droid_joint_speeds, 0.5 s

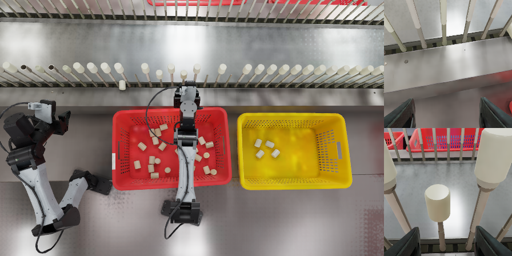R joints 17 100 87 -6 -2 -1, 522 -70 191, 90 31 -32, 33 -94 0, 47. L joints 37 60 75 -59 20 18, 256 352 191, 75 12 -65, 17 -99 1, 56. Camera 202 -146 1081, 18 0 -98, 32 -95 6

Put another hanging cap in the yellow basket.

[0.02, 0.09, 0.06, 0.04, 0.02, 0.00, 0.52, 0.00, 0.00, 0.00, 0.00, 0.00, 0.00, 0.43]
